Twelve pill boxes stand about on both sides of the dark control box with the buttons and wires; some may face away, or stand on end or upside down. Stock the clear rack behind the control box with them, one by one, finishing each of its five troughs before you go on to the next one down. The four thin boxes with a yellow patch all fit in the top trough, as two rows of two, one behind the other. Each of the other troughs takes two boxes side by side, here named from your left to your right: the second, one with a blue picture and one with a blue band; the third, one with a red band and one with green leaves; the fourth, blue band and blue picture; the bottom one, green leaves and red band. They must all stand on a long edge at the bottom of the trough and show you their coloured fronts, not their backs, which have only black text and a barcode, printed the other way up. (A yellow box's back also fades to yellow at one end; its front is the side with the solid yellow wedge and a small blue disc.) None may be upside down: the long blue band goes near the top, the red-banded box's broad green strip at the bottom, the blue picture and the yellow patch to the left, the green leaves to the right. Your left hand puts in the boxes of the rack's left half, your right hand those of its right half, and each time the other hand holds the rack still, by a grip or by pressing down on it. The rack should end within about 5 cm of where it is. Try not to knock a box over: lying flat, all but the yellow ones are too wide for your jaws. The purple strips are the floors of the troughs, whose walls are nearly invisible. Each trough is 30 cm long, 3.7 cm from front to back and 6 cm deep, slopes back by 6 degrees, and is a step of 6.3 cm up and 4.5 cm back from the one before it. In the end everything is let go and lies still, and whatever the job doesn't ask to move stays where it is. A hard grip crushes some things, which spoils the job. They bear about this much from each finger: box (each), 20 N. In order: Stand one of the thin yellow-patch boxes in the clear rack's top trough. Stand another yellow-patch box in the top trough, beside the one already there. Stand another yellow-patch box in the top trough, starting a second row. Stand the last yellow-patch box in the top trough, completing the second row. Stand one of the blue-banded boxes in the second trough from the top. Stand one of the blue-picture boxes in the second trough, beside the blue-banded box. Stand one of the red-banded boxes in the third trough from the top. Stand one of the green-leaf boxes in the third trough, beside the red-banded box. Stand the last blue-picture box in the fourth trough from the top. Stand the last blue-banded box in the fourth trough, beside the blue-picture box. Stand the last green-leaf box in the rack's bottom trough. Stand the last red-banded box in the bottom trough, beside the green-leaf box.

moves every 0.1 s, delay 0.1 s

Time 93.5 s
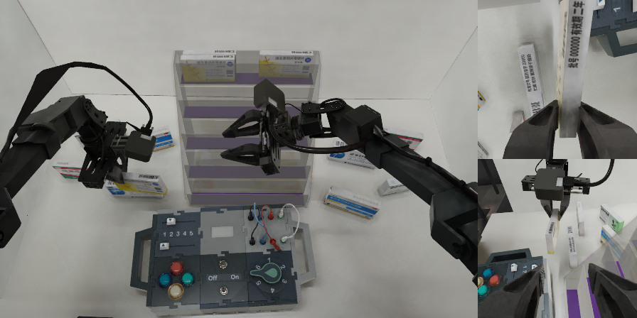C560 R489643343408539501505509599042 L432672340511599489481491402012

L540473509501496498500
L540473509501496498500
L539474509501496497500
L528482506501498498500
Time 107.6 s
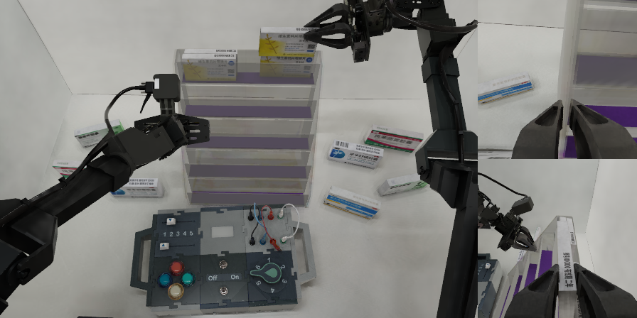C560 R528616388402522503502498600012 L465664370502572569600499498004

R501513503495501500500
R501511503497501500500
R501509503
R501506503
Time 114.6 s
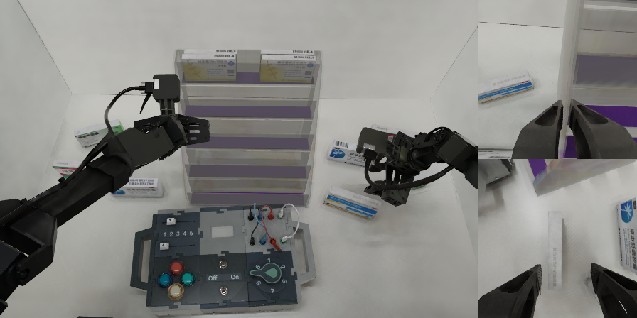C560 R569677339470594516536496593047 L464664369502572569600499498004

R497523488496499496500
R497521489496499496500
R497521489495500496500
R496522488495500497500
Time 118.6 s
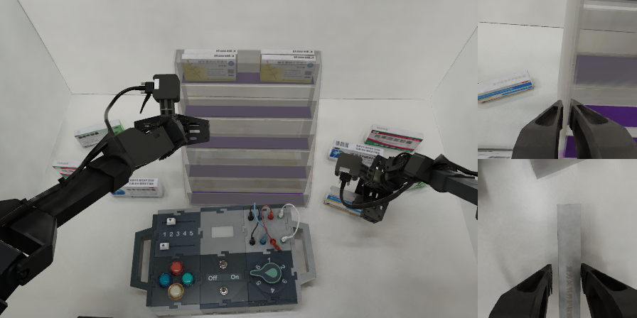C560 R566698337478597511538498592024 L464664369502572569600499498004

R499498503501499500490
R500499502501499500490
R500499501501500500493
R500499501501500500495
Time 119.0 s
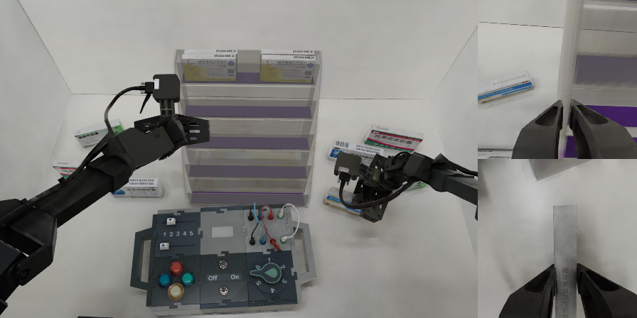C560 R566698338478597512537497593017 L464664369502572569600499498004

R500499500500500500495
R500489500500500500505
R500479500
R499461502499498500500
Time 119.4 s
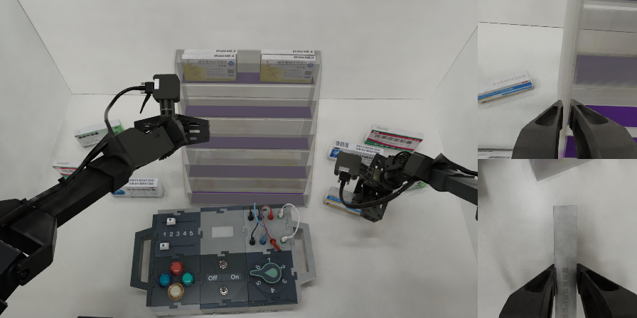C560 R566697338478597512537497593017 L464664369502572569600499498004

R498449503498495499500
R494440505497492498500
R490436506496490498500
R483437508496490499500
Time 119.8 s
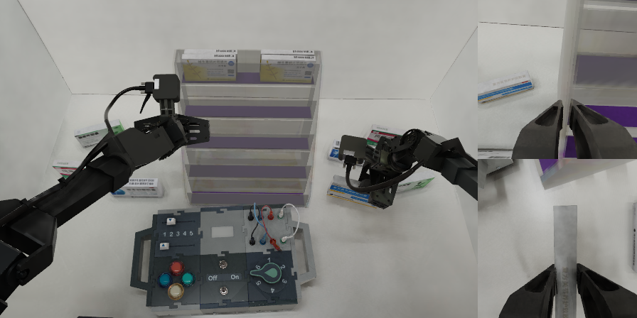C560 R565680339478597507530500595017 L464664369502572569600499498004

R479438511496491499500
R473442517498492500500
R468445521499492500500
R466453523500493500500
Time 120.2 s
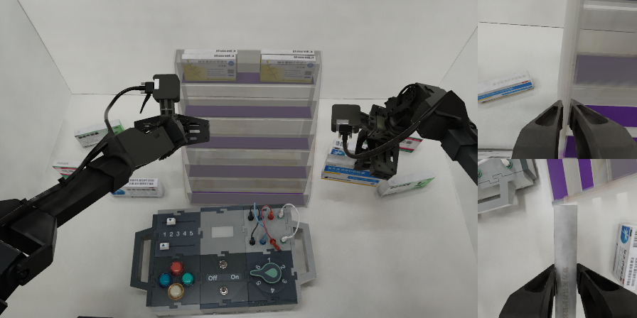C560 R558662342478598500520504598017 L464664369502572569600499498004

R466460524500494501500
R469465524501495501500
R470468524502496501500
R470471522502496501500
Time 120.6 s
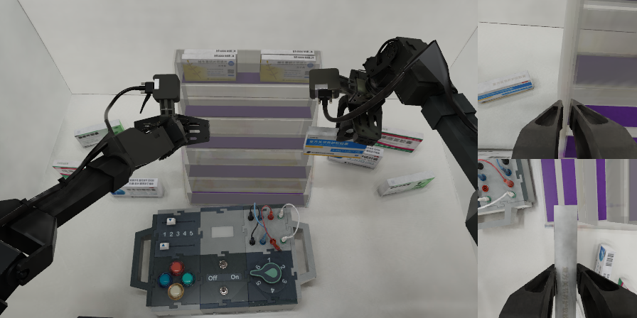C560 R545646352478597499511503599017 L464664369502572569600499498004

R471472522502497501500
R473474521503497501500
R473474521504497501500
R474476522505498501500
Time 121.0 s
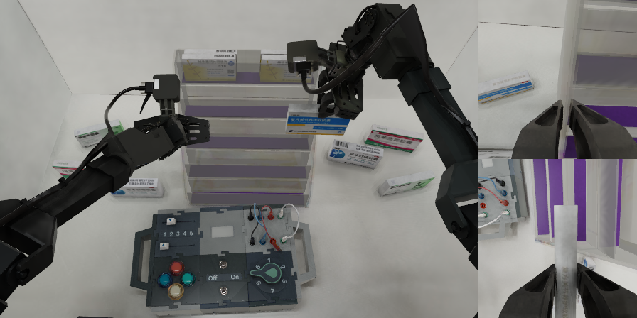C560 R535637359477597500505501600017 L464664369502572569600499498004

R475478523506499501500
R483485516505499501500
R486488515505500501500
R487489515506500501500
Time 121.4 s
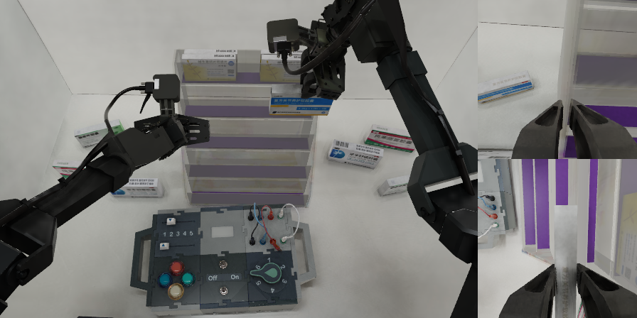C560 R528631366476597505502495600017 L464664369502572569600499498004

R487489516506500501500
R489491512505500500500
R491493511505501500500
R493494510506501500500
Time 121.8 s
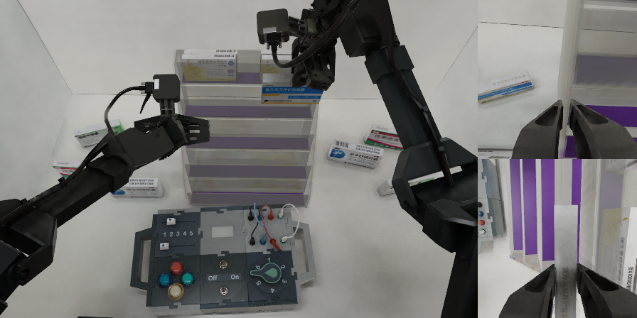C560 R524629371476596510501490599017 L464664369502572569600499498004

R495495510506501501500
R495494509506501501500
R495495509505501500500
R495495509505501500500
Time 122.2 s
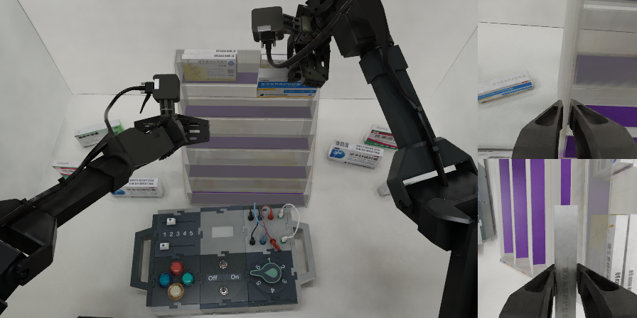C560 R522629374476596516501484599017 L464664369502572569600499498004

R495495507505501501500
R497494505504501501500
R499495502
R500496501
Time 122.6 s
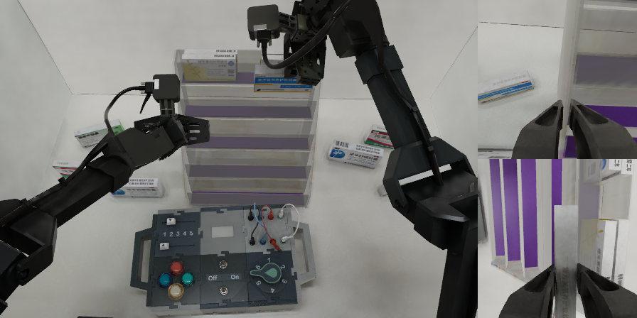C560 R520628376476595519501480598017 L464664369502572569600499498004

R500496500
R500496500
R500496500
R500496500
R500496500
R500496499
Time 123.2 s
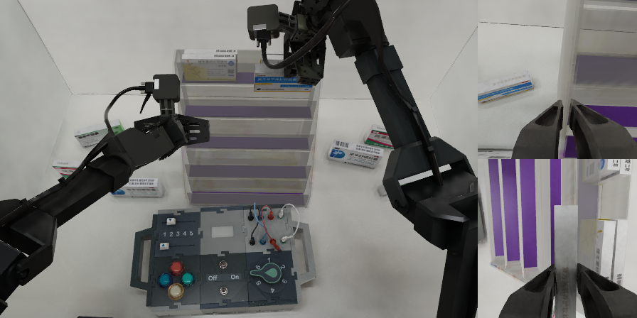C560 R520628376476595520502480598017 L464664369502572569600499498004

R500496499
R500496499
R500497500
R500497500
R500498500
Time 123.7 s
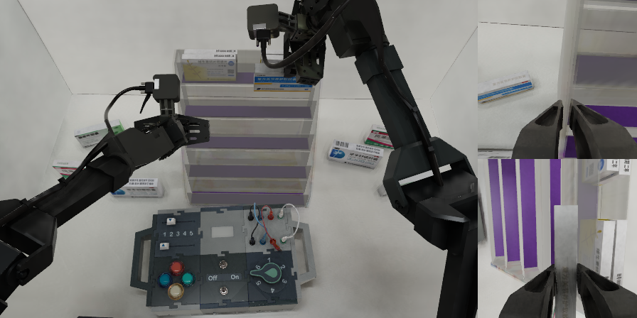C560 R520628376476595520502480598017 L464664369502572569600499498004

R500498500
R500498500
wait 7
R500505500
R500510500501500500500
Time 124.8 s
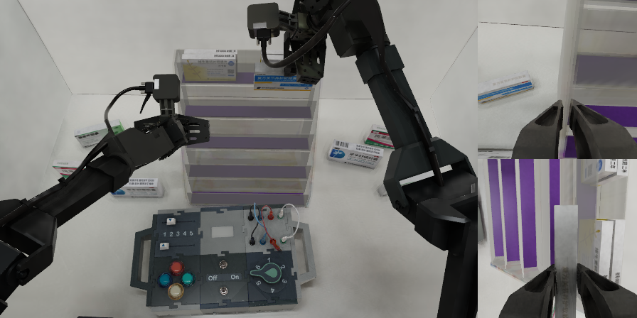C560 R520627376476595521502479598017 L464664369502572569600499498004

R500517499503500500500
R500522499504499499500
R500524499504499499500
R500524499
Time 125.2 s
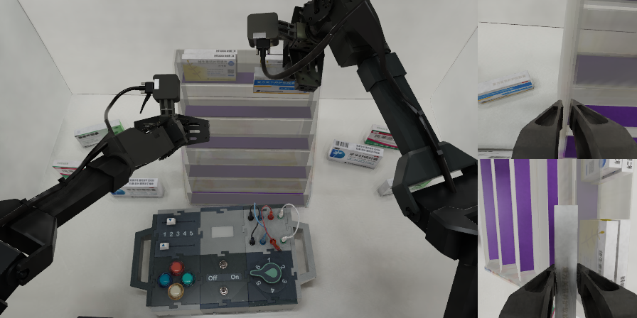C560 R520632376475594525503475597017 L464664369502572569600499498004

R501518499
R501515499
R501513500
R501513500
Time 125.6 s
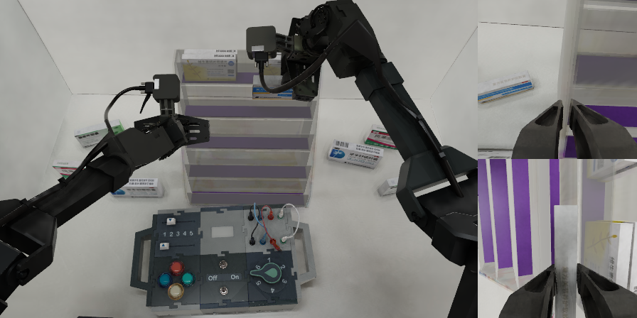C560 R520637376476593526503473596017 L464664369502572569600499498004

R501513500
R501514500
R501514500
R502514500
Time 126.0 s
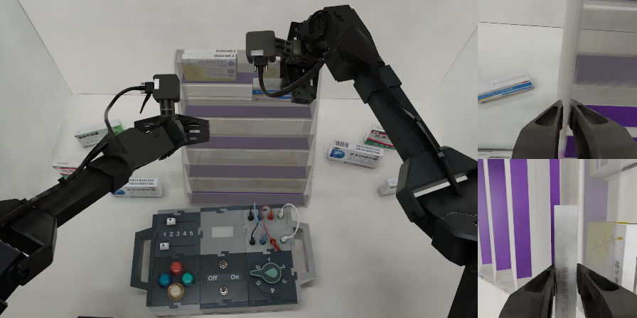C560 R520639377476593527503473596017 L464664369502572569600499498004

R502512500
R502510499
R502509499
R502508499
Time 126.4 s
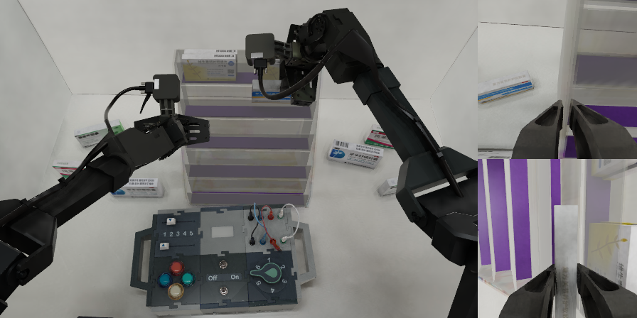C560 R519641377475593527503473596017 L464664369502572569600499498004

R502507499
R502507499
R502506500
R502504501
